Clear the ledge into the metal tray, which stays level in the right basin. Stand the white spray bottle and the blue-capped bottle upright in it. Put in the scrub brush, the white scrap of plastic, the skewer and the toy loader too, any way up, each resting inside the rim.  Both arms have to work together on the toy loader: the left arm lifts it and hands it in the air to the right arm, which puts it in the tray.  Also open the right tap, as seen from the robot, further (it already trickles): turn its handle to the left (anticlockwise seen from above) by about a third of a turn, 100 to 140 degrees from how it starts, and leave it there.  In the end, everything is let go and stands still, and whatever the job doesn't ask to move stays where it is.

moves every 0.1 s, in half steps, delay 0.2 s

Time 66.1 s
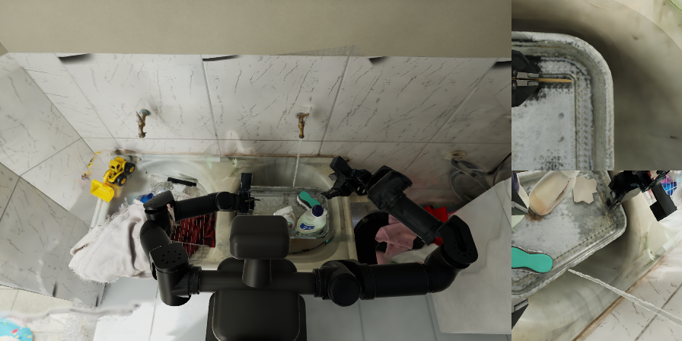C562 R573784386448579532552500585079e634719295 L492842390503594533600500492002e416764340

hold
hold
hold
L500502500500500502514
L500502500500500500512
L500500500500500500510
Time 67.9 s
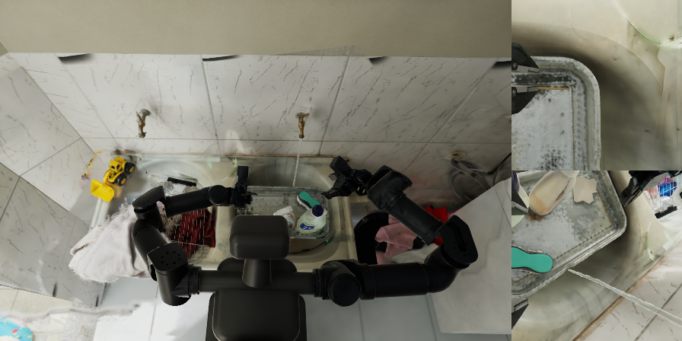C562 R573784386448579532552500585079e634719295 L484824390502594535600501492013e407756339

L429482509508502499500
L427486509508502501500
L455490507
L455490507504500498500
L443488508506502498500
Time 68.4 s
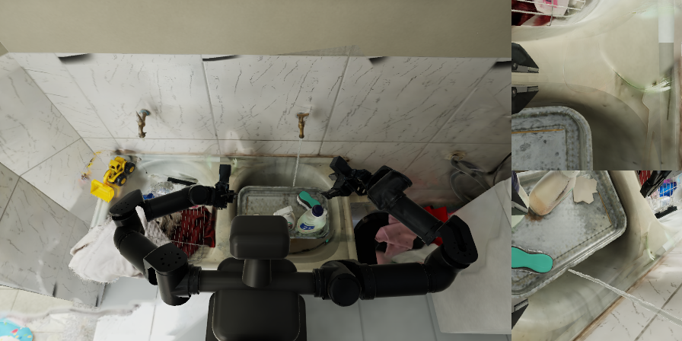C562 R573784386448579532552500585079e634719295 L468820392503592540600501491013e394750332

L423486511508500501500
L456488505
L456490505504502500500
L445488506506504498500
L423486511508500501500e465480454
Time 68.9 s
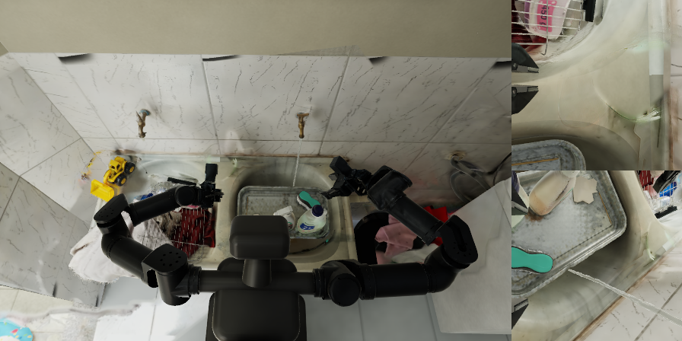C562 R573784386448579532552500585079e634719295 L456818393505590544599500488013e386745325

L453490507e480492471
L458492503504500500500
L444490504506502498500
L423486509506502500500
L454492505
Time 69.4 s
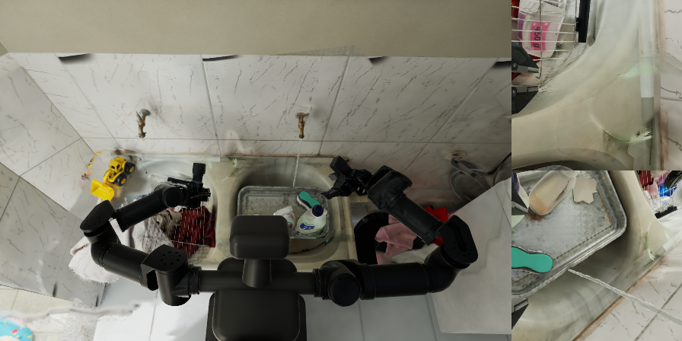C562 R573784386448579532552500585079e634719295 L443816395505588548599501488013e381741318

L453490507504500500500
L441488508506500498500
L421486511508500501500
L449492507
L450494505504500500500
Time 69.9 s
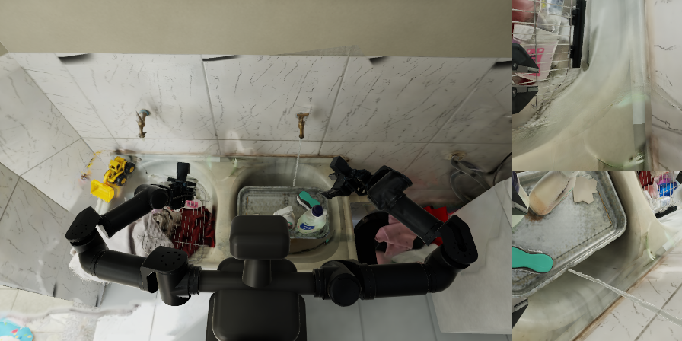C562 R573784386448579532552500585079e634719295 L426813397506585553599501486013e376735309

L441492506506502500500
L419488509508498503500
L452492505
L452492505504500500500
L443490508506502498500
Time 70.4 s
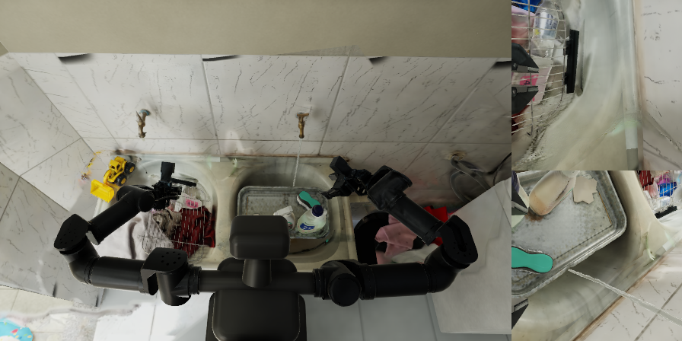C562 R573784386448579532552500585079e634719295 L412811398505582556599503486013e373730302

L419488511506500500500
L450494505
L450492505504498500500
L441490508506502500500
L419490509508500501500
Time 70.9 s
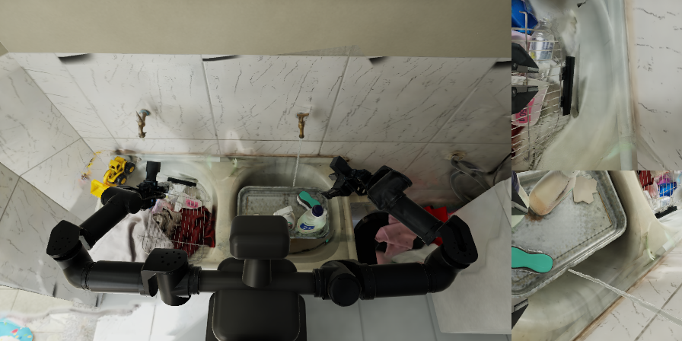C562 R573784386448579532552500585079e634719295 L401809400507580559599502484013e372727298

L452496503
L450496501502498500500
L441492506504502500500
L419488509508500503500
L450494503
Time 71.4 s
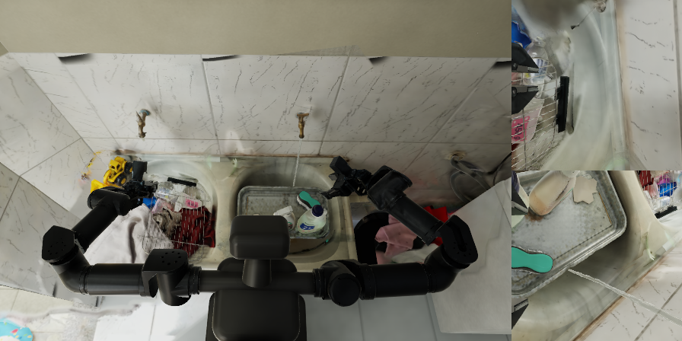C562 R573784386448579532552500585079e634719295 L385807402509577563598503483013e371725294

L452498501502500500500
L441494506504502498500
L421490509506500500500
L450494503
L450494503504498500500
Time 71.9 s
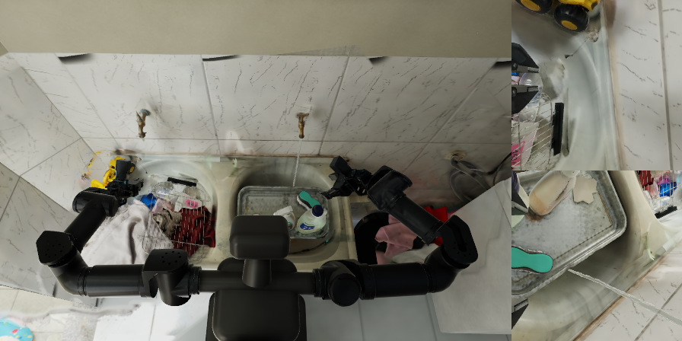C562 R573784386448579532552500585079e634719295 L370804404510574567598504481013e371724293

L441492506506502498500
L422492505506500500500
L452498503
L454496503504500500500
L443494506506502500500
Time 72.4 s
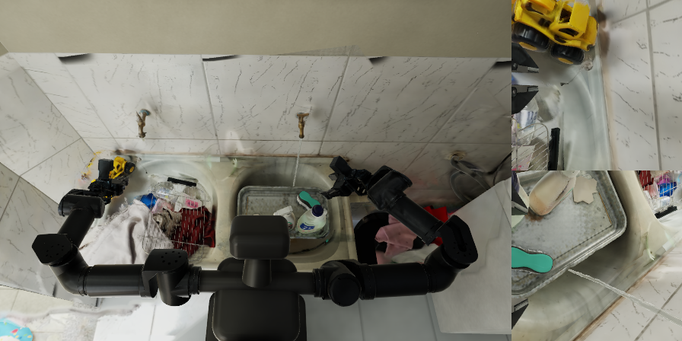C562 R573784386448579532552500585079e634719295 L356802405509571570598505482013e371725294

L421492507506500502500
L452496505
L456496505504500500500
L455492507506502498500
L448494505
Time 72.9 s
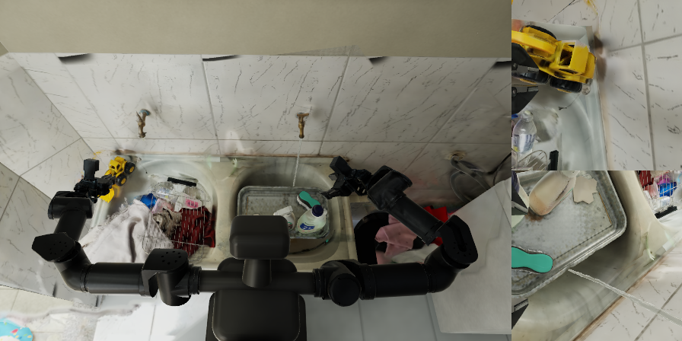C562 R573784386448579532552500585079e634719295 L344800407511568573598505480013e372727297

L466498502
L474496504504500500500
L476492506
L476496502
L482496505502502500500
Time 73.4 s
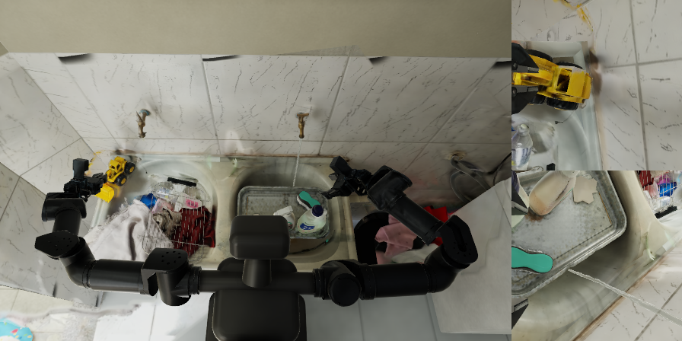C562 R573784386448579532552500585079e634719295 L335799407511566574598506480013e373730300

L486494505
L486496503
L488496503
L488496503504500500500
L490494505e504516504
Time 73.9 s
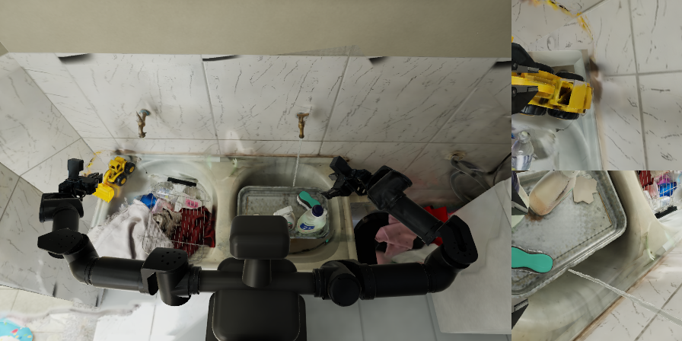C562 R573784386448579532552500585079e634719295 L331799407511566575598506480013e373732303

L494498502
hold
L500504498
hold
hold
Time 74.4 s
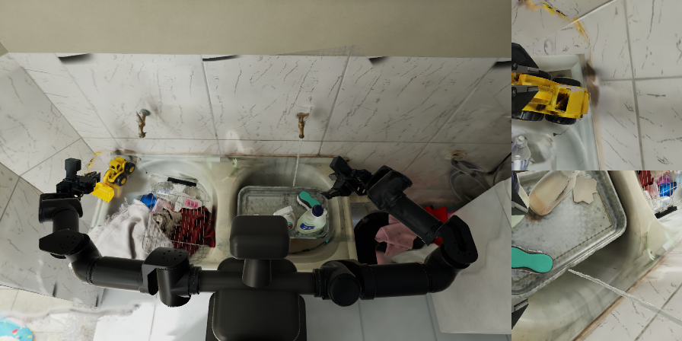C562 R573784386448579532552500585079e634719295 L329798408511564576598507480013e374734305

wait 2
L508508505492506497536
L515516511484510495536
L518516523488508495526
L514516525494506498508
L509518519494504498500
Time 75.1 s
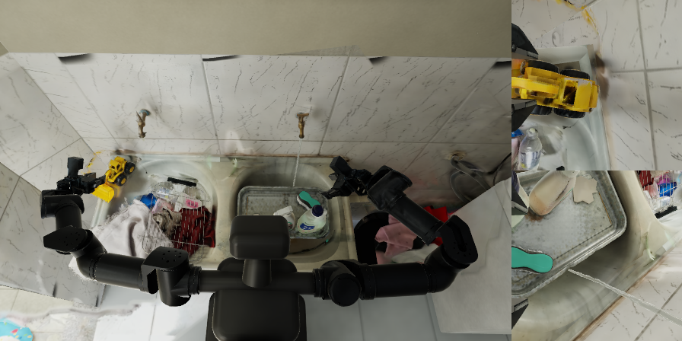C562 R573784386448579532552500585079e634719295 L331801409516570570597503475044e376736309

L507516515
L503508512498500500500
L502508506
L501508508
L502510506
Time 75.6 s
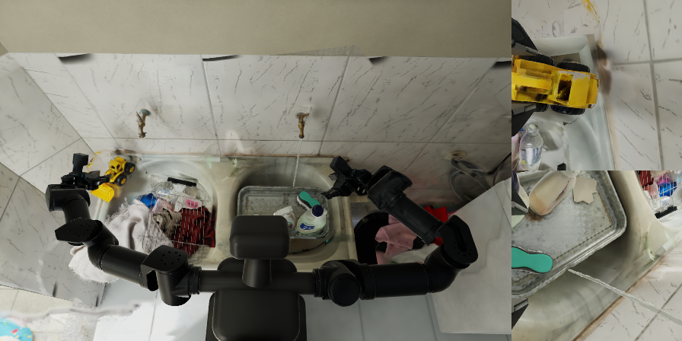C562 R573784386448579532552500585079e634719295 L333805412519572566596501472049e380739318

L502510506
L502510506
L502510506e520512529
L502506504e517508521
Le511504515
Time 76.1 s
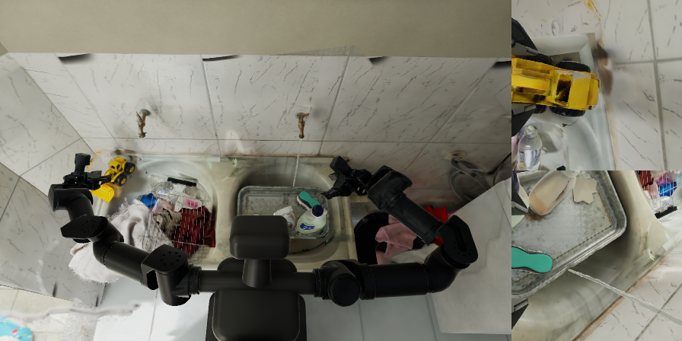C562 R573784386448579532552500585079e634719295 L334808414519572566596501472049e383741321

Le507504511
Le507504511
Le507504511
Le507504511
Le507504511
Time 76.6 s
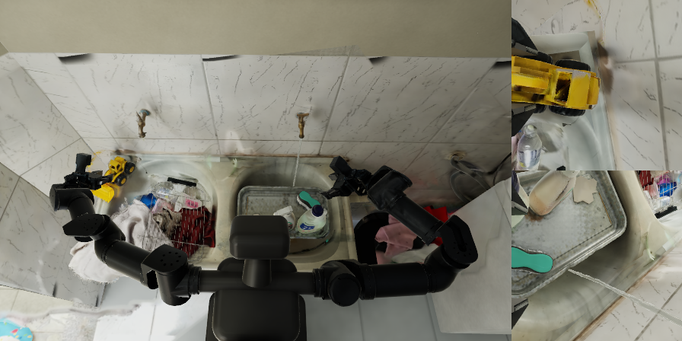C562 R573784386448579532552500585079e634719295 L334809414519572566596500472049e384742323

L498498500500502500460e507502513
L498498500500502500460e507502513
L500500502500500500461
L502502500500500500480
L502502498498500500487
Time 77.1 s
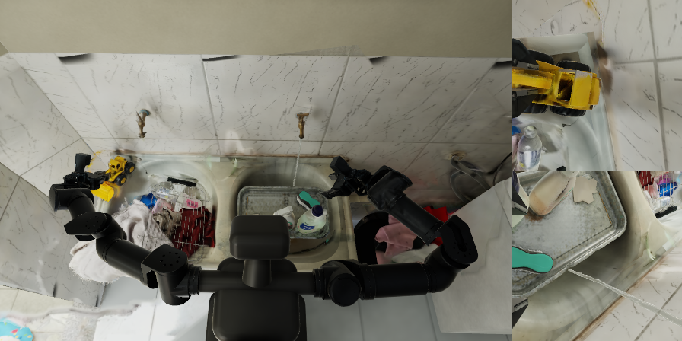C562 R573784386448579532552500585079e634719295 L334808414519572566596501471016e385742324

L500502498498500500487
L500502500500500500487
L500482496
L503462492
L507440480
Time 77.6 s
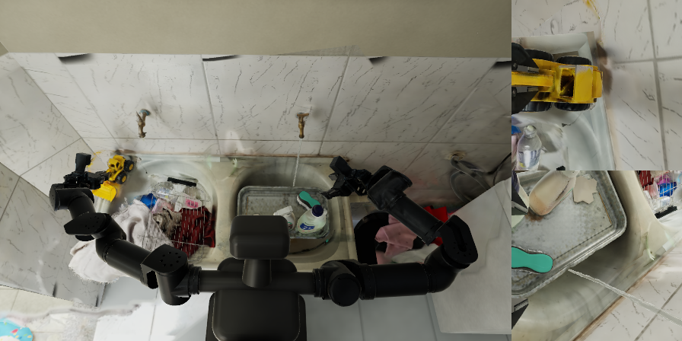C562 R573784386448579532552500585079e634719295 L334808414519573566596500472013e383740321

L518432473
L513454481
L508480497
L506496504
L504494504
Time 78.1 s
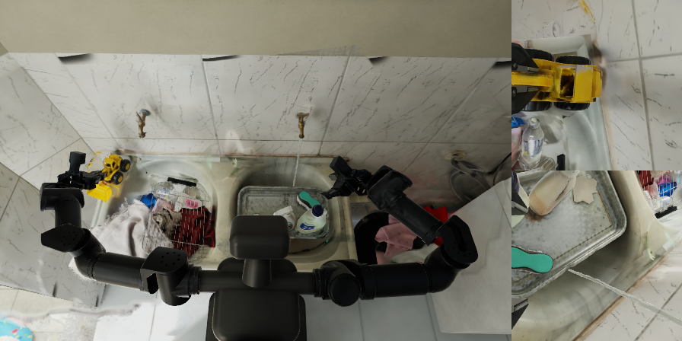C562 R573784386448579532552500585079e634719295 L335798409519573566596501472013e375732308

L504494504
L504494504
L502496504
L500496502
hold
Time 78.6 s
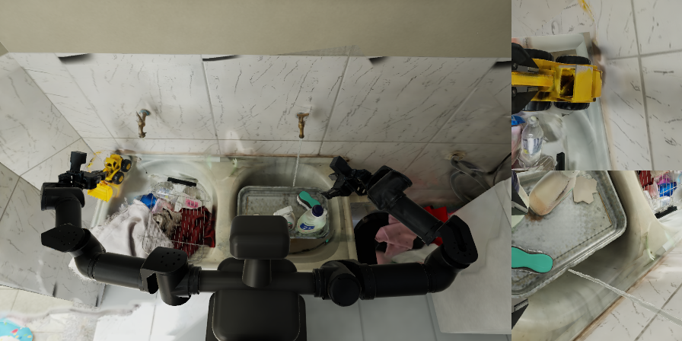C562 R573784386448579532552500585079e634719296 L336797409519572566596501472013e375732307

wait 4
R480494503500492500493 L530498498500506500490
R458488505500486500493 L561494494500514500490
R458488505500486500494 L561498490498514500490
R453488507500484500500 L559502488498512500490
R443484508500482500500 L567502488498514500490
R439484508500480500500 L569500489498516500490
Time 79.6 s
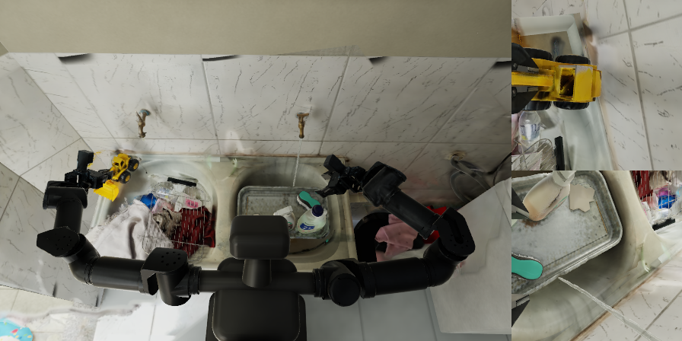C562 R565782387445579527544500590072e632716302 L346795409524572565593501464013e373729302

R439484508498480500500 L569500489498514500490
R437484508498480500500 L571500487498514500490
R433484508500478500500 L577498487498516500490
R456490505500486500500 L551500491498512500490
R458490505500486500500 L549500491500512500490
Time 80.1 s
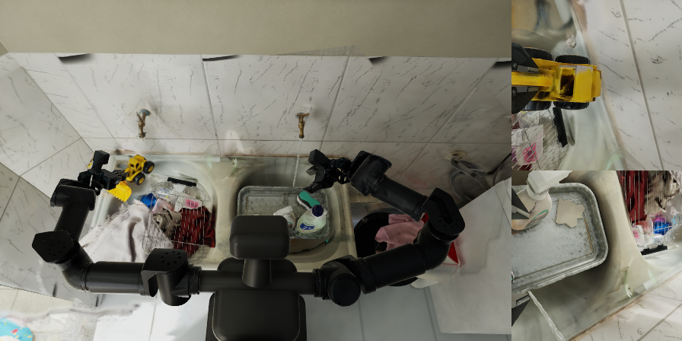C562 R551778388441579517529501596072e628711312 L363794407532572562589501454013e372726297

R447486507500482500500 L561498490500514500490
R435484508500478500500 L577498489500516500490
R458490505500486500500 L551500491498510500490
R464492504498490500500 L549500491498510500490
R458490505498488500500 L561496492500512500490
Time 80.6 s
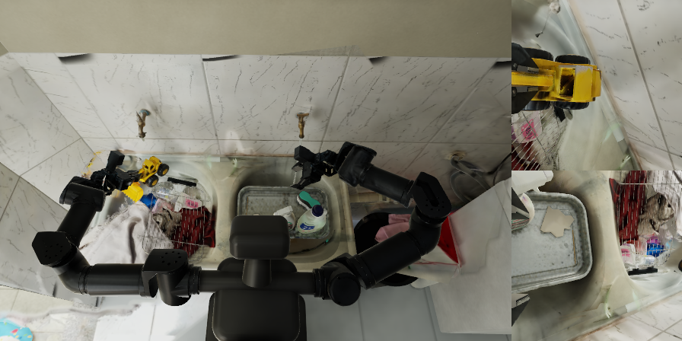C562 R537774390439579508513501599072e621706323 L379793405539572557582500443013e371724295

R449486507500484500500 L579494493500516500490
R466492504500488500500 L551496493500512500490
R474494504500492500500 L548494495500512500490
R472494504500490500500 L561494492500514500490
R466490504500488500500 L579492491500516500490
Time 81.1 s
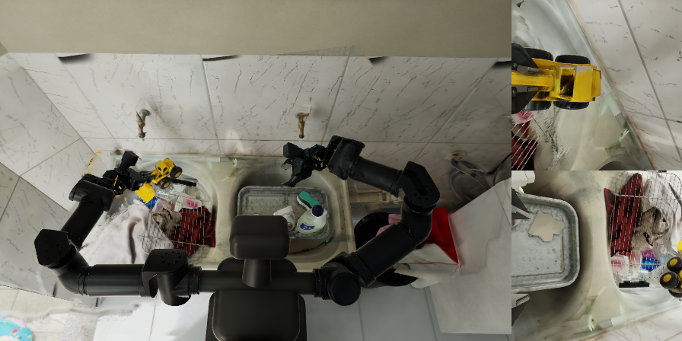C562 R529772391439579501504502600072e615703330 L392792403544572553577500436013e371723294

R476494502500492500500 L552496495500510500490
R490498501 L552496495502512500490
L561496494500514500490
L579494491500516500490
L552494495500510500490
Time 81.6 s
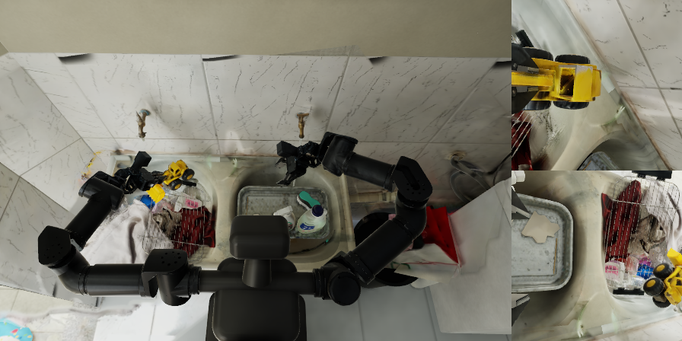C562 R524771391439579498498502600072e612702333 L408791401550572548569500427013e371724295

L552494495500512500490
L563494494500514500490
L581492491502518500490
L550496495502512500490
L550496495500510500490
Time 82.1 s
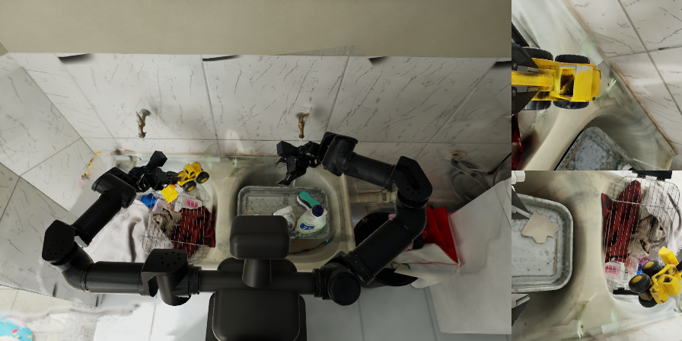C562 R524771391439579498498502600072e612702333 L422789400555572542561500421013e372725298

L563496492500512500490
L581492491500518498490
L552494495500512500490
L550494495502512500490
L563494494502514500490e510530525
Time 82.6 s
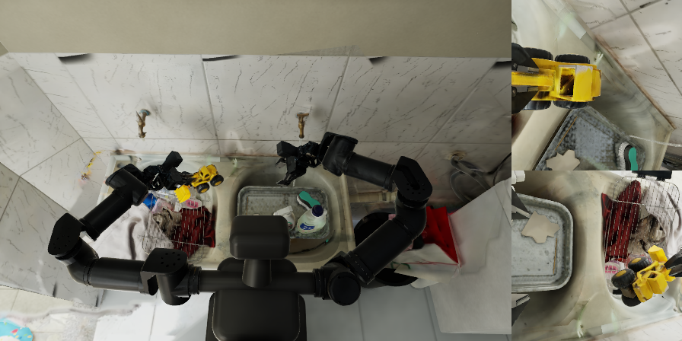C562 R524771391439579498498502600072e612702333 L437788398559572536552500415013e373728303

L579494491500516500490e514536533
L555498492498510498490
L553498491500512500490
L561496492500514500490
L581492489500518498490
